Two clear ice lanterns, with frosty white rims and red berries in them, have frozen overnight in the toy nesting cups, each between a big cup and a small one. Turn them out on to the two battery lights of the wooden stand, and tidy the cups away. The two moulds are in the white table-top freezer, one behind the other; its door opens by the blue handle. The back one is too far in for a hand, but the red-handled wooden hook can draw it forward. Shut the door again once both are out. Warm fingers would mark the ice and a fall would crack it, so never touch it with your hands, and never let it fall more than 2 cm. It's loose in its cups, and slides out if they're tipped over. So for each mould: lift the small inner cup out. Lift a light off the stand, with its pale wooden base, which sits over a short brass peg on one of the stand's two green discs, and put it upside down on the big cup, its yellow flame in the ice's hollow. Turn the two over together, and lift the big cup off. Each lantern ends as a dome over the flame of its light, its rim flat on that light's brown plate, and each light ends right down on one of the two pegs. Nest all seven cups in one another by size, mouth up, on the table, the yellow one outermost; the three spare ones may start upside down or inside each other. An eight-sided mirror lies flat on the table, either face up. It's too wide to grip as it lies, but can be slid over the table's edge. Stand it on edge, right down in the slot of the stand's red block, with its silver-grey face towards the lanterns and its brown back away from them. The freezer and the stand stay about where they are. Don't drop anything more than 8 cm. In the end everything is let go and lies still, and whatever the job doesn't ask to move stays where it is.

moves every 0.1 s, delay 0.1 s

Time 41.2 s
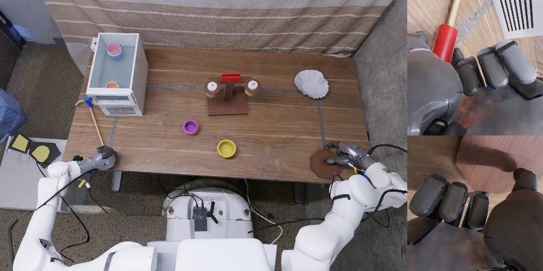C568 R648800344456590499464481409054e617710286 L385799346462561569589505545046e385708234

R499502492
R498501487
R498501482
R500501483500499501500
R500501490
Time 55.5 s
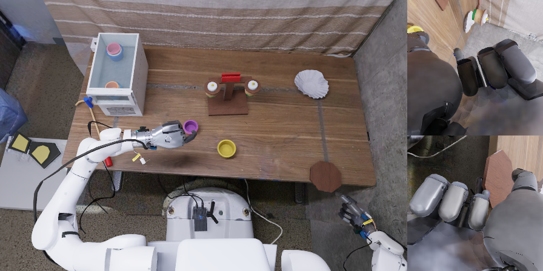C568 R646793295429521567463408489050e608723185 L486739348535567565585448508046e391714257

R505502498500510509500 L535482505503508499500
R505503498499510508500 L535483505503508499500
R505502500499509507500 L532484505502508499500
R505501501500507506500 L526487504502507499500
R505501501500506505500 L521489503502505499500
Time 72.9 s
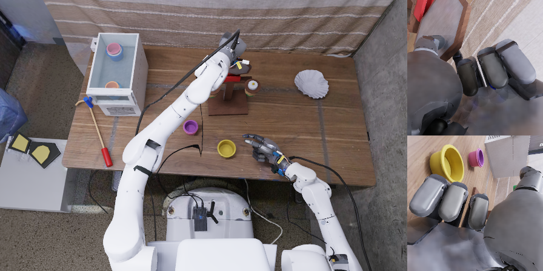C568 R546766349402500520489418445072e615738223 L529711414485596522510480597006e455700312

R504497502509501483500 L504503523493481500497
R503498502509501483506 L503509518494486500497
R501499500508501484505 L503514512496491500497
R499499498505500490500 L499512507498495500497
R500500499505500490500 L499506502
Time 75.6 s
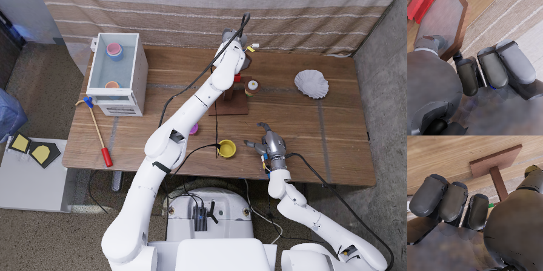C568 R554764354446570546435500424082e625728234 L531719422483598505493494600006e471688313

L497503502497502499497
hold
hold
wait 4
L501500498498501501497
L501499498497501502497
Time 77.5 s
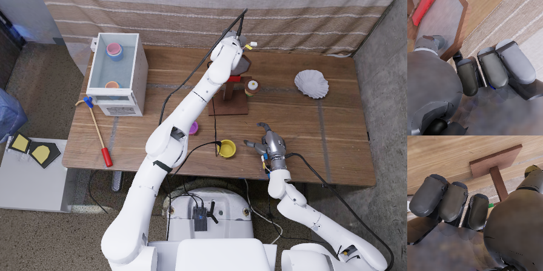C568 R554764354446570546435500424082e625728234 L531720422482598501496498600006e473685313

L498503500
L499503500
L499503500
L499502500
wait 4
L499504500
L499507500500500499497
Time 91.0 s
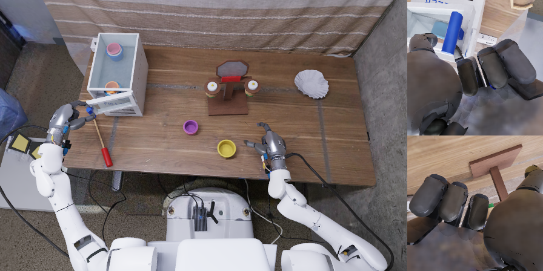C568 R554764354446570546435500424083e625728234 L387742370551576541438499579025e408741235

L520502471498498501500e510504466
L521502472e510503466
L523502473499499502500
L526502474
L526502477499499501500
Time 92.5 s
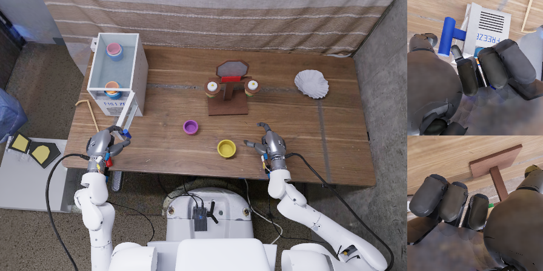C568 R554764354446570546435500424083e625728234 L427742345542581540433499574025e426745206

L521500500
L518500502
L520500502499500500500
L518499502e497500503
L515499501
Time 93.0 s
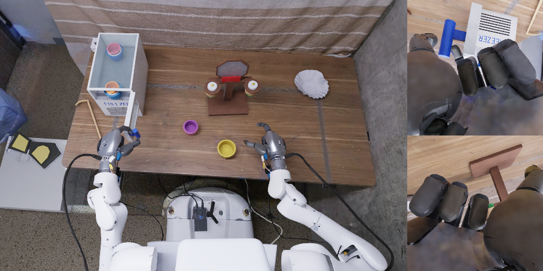C568 R554764354446570546435500424083e625728234 L435743346542582539432500573025e428746206

L512499502
L509499502
L510499502
L510499502
L511499502
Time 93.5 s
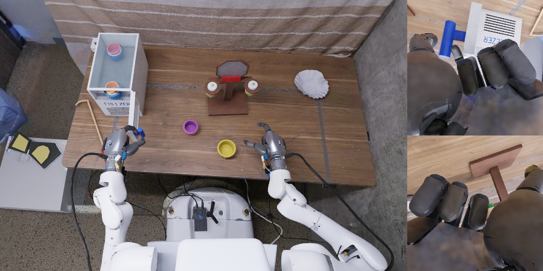C568 R554764354446570546435500424083e625728234 L438743346542582539432500573025e427746207

L508498502
L505498501
L502499501
L502499500
L502499500
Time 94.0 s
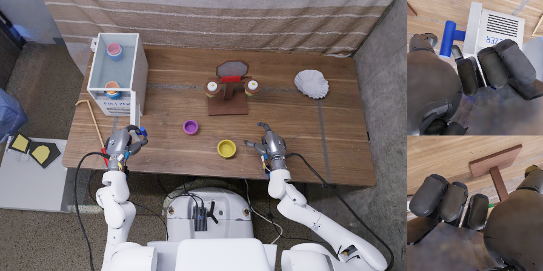C568 R554764354446570546435500424083e625728234 L440743347542582539433500574025e427746209

L502499500
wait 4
L499491500
L498482500
L492470498
L487464495
L476476505505495498515
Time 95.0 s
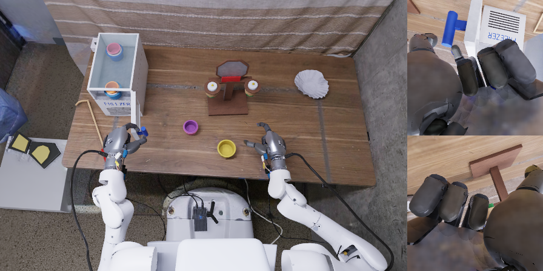C568 R554764354446570546435500424083e625728234 L438732346543581540433500574028e427747211

L468492515509492496515
L464507518509491494508
L465512519508491493517
L466516520508491493516
L470515520508491493508
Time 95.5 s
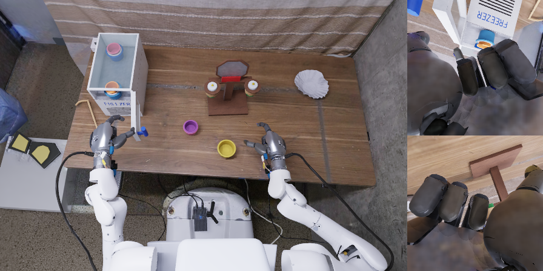C568 R554764354446570546435500424083e625728234 L425732354544570557424495565051e433750213

L471518520509491493516
L473519521510492493516
L476521520508492493508
L477522521508492493517
L478522523509492493516
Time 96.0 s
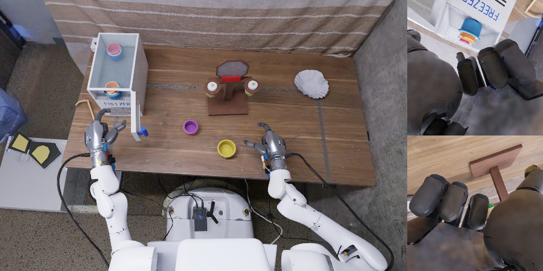C568 R554764354446570546435500424083e625728234 L411740366541552575414494551078e442753219

L479523521508492493508
L481524521508492493509
L481525522509492493508
L482526521508493493505
L482526521508493493500
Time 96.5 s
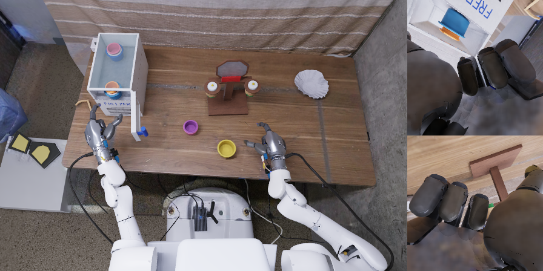C568 R554764354446570546435500424083e625728234 L402750376535534587408496539089e447755230

L482524521508493494500
L484523519507494494500
L487519515505495495500
L493513514502497497500
L498509513501498498500
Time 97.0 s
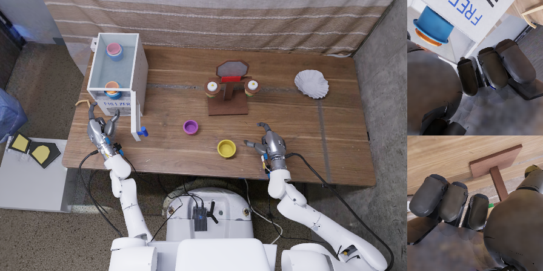C568 R554764354446570546435500424083e625728234 L397757384530523592405500531089e448756241

L501505512
L501505510
L500505509
L500505508501499500500
L500505508
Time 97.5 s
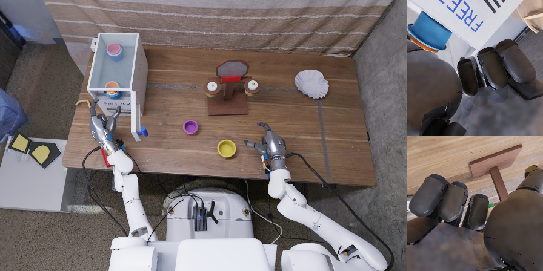C568 R554764354446570546435500424083e625728234 L398758388529522593405500530089e448755246

L500506508
L500504506
L500503503
L499502500
L499503499
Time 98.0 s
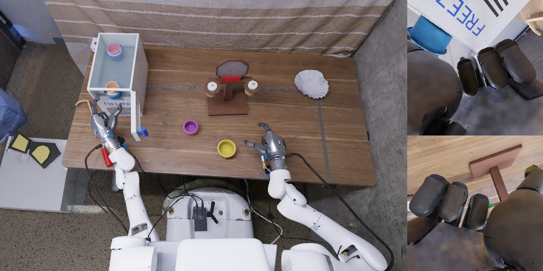C568 R554764354446570546435500424083e625728234 L398759391529521593405500530089e448755248

L499503500
L499502500
L499501500
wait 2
L501500511498500500500
L503500520496501500500
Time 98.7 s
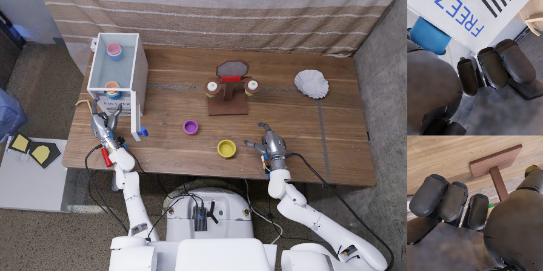C568 R554764354446570546435500424083e625728234 L397760392528523593404500529089e447755249

L505498518497502500500
L505498515
L505501514
L506500514
L505499512
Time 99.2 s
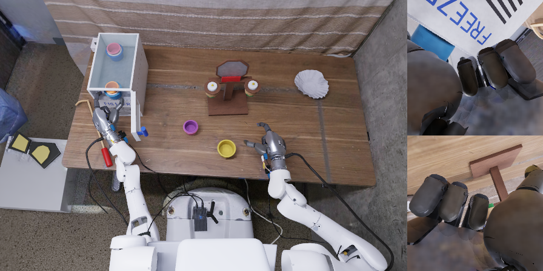C568 R554764354446570546435500424083e625728234 L400760399530526592405501531089e447754255

L503500509
L503500508
L503500508
L504499508
L504499508
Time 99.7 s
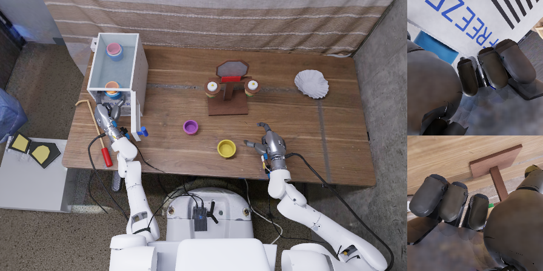C568 R554764354446570546435500424083e625728234 L401760403530526592405501531089e447753259

L503499505
L502499502
L501499500500500501460
L501499500500500501460
L501500500500500500477
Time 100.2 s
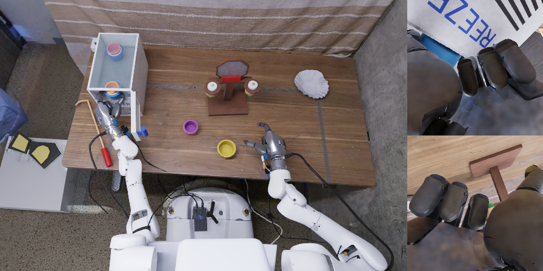C568 R554764354446570546435500424083e626728234 L401760404530526592405500531060e447752260

L501500500500500500487
L501500500500500500487
L501500500500500500487
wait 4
R490491504500493498500 L500497496
R479481508499486496500 L500494493
R484481509500490496500 L500494494
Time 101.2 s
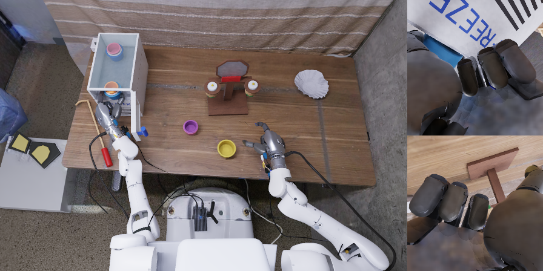C568 R550760356444573540443501418083e627724238 L402759403530526592405500531060e447753256

R483480509501490497500 L499496483
R477481508499487496500 L499498471
R482480509500489497500 L498500473
R482478510501490497500 L498500472
R478479510499487496500 L499498469
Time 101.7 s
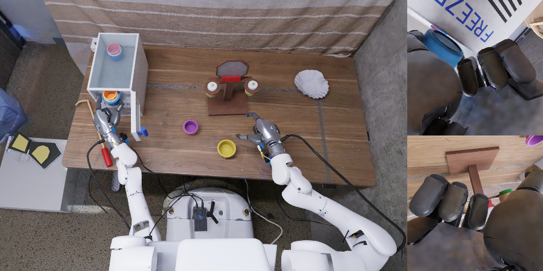C568 R541753359441576529458502409083e630718248 L402758393530526592405500531060e449755248

R481480510500489496500 L499499473
R482478512500490496500 L497494476500506500490
R477479511499487496500 L497487476500511500490
R479478511500489497500 L492485477501509502490
R480480511500489497500e492500523 L493484481501511501490
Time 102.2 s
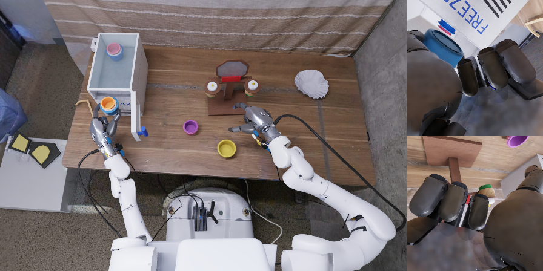C568 R531742365442580515478503402083e628715260 L401755381540526588409501541060e445755236

R476479510499487496500e489500528 L494482483500515501490
R481481510500490497500 L492482486501511502490e472495487
R479480511500489497500 L491481484501512502490
R473480511499485496500 L496480482500518501490
R471477513499483495500 L496476477500518502490
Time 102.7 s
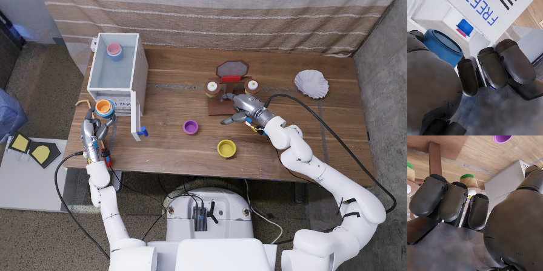C568 R518733369446584500501501400083e623714273 L400747373562525574423502564059e434753229

R472480514499483495500 L500475474500517502490
R484488510500490497500 L513480475500511501490
R496496506 L522483478501505502490
R501502501 L526488482500503501490
L527489482500503500490
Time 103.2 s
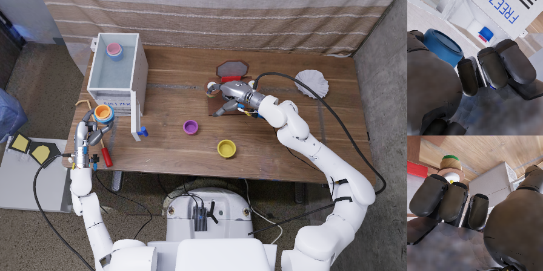C568 R511727372450586492516500401083e618711284 L407738362574526563435501576059e427750222

L529487481
L528488482501502500490
L528488482500502500490
L529488482500502500490
L528488483
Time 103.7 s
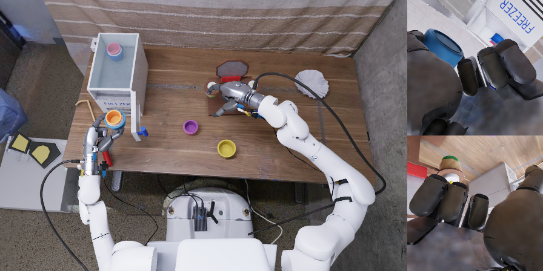C568 R511728372450586492516500401083e618711284 L422732353576526560438501578059e433749210

L528490484
L530490483e510492476
L530489484e509492477
L533493487500499500490
L535495490500496500490
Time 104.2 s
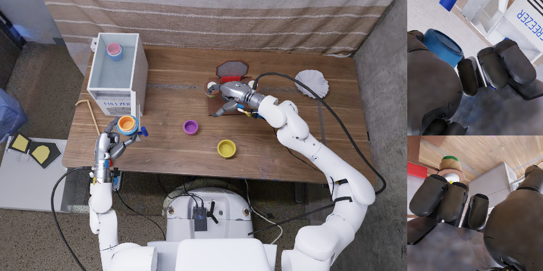C568 R511728372450586492516500401083e618711284 L434729346575527561437500578059e439746200

L534495492500495499490
L535499498500495499490
L537504504500495499490
L535505506501496498490
L534506509501497498490
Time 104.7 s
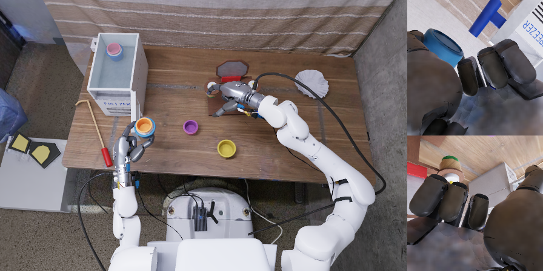C568 R511728372450586492516500401083e618711284 L450730346568527568429500571059e451745195

L533509513500496499490
L531509514500497499490
L532508515501497498490
Re499501500 L520505510e496504507
L523507511e496505509
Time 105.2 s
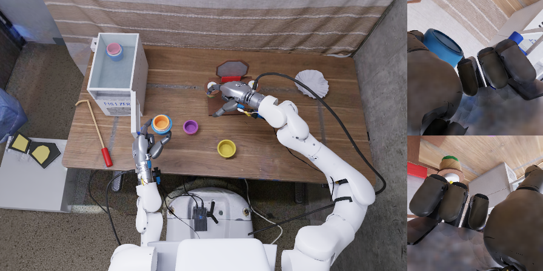C568 R512728372450586492516500401083e618711284 L463735351564526572425501566059e458746198

L524508512500499501490
Re499501500 L518505509e499504508
L519504510501499499490
Re500500500 L514503507e494505508
L522507510500499499490
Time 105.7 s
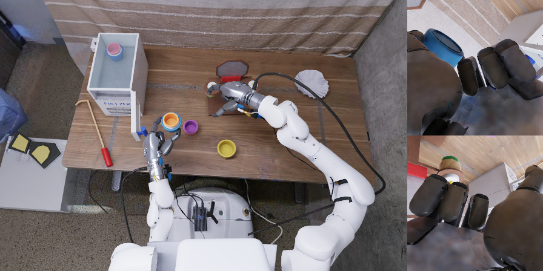C568 R511728372450586492516500401083e618711284 L472739356562527574423501564059e457749203

L523508512
Re500500500 L519505509e501505511
L520504510501499500490
Re500500500 L514503508e497505511
L523506511500500499490
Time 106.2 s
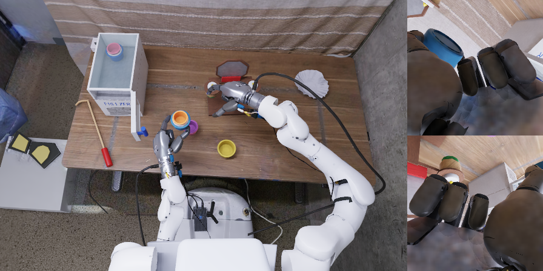C568 R511728372450586492516500401083e618711284 L481742359560527575422501562059e459751207

L523507512500499500490
Re500500500 L518504508e502504513
L520504510501499500490
Re500500500 L514502508e498504513
L522505510
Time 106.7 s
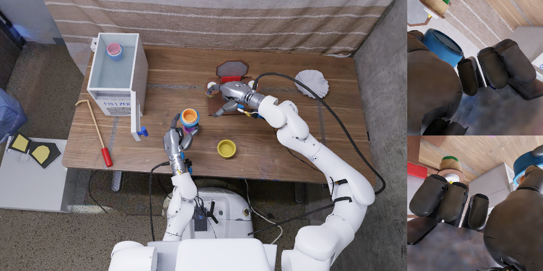C568 R511728372450586492516500401083e618711284 L490746364558527577420501560059e460752214

Re500500500 L513502507e498504512
L517504508500499500490
L511502506
Re500500500 L509501504e497502508
L508501505
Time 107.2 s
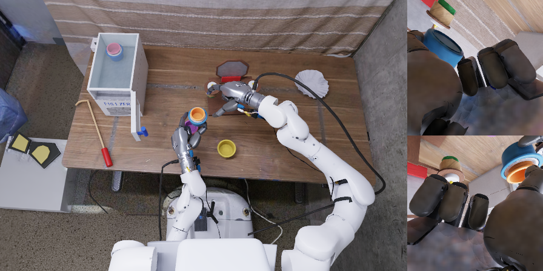C568 R511728372450586492516500401083e618711284 L495748366557527577419501559059e461754219

Re500500500 L508500504e495503510
L511501505
L511502506
Re500500500 L508501505e500502509
L507500505501499500490
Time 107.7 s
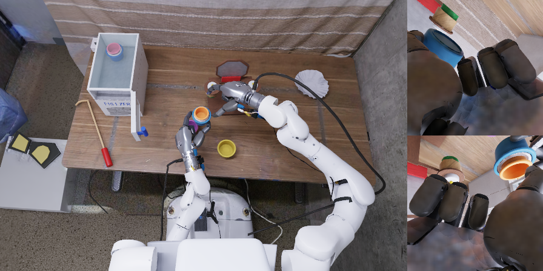C568 R511728372450586492516500401083e618711284 L499749368557527577420501559059e461754222

L507501505
L508502504
Re500500500 L505499503e499501506
L505498503
L506500504
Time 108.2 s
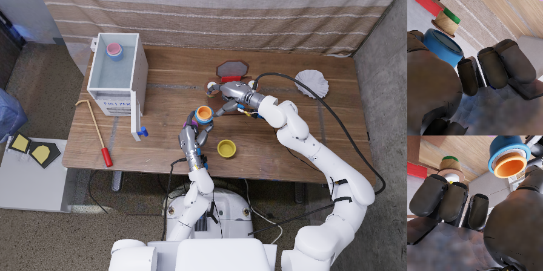C568 R511728372450586492516500401083e618711284 L502750369557527578419501559059e462755225

Re500500500 L504500503e500501506
L504499503
L504499503500499500490
L503500502
L501498502
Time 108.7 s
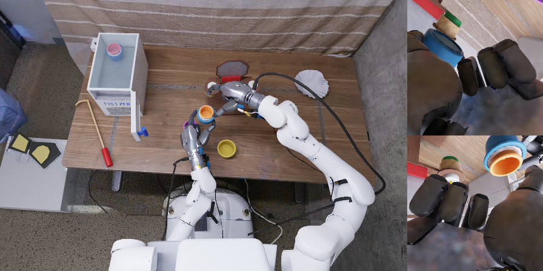C568 R511728372450586492516500401083e617711284 L504751370556527578419501558059e462755226

L500498501
L499498501
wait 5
R493507497
R488513495
R485517491499500499500
R489515492
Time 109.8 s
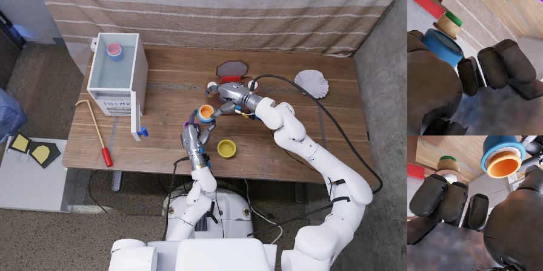C568 R508731371451587493516501401083e616713284 L504751370556527578419501558059e462755226

R493512495
R496512497
R498512498
R498510498
R499509498
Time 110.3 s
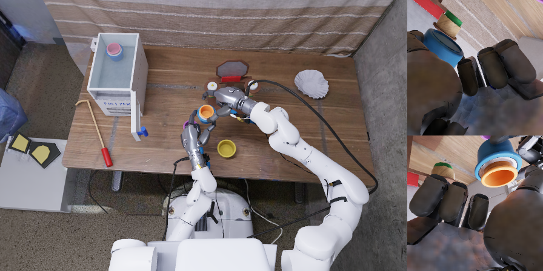C568 R506735370451587492516500401083e615715284 L504751370556527578419501558059e462755226

R499509498
R499510498
R500509499
R500506499
R500503499
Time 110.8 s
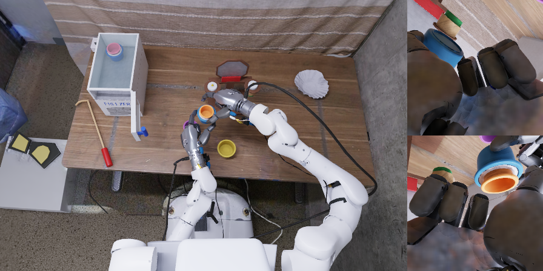C568 R506738370451587492516500401083e615716283 L504751370556527578419501558059e462755226

R500502499500500500460
R500502499500500500460
R500502499500500500480
R500501499500500500485
R500501499499500500485
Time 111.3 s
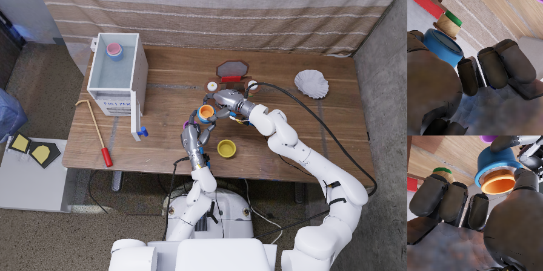C568 R506738370451587492516500401055e615716283 L503751370556527578418501558059e462755226

R500501500499500500485
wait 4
R500496500
R500491500
R500482500
R500474500
R499466501
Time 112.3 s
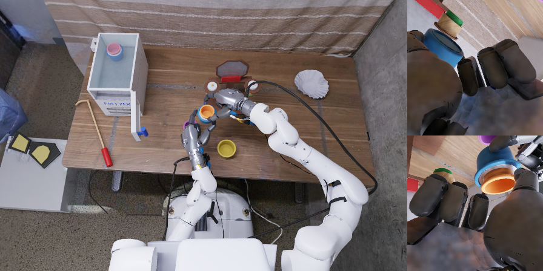C568 R506735369451587490516498401054e615714284 L504750370556527578419501558059e462755226

R499464502502500501487
R499474502503500501487
R500486503503500501487
R515494500
R530494499
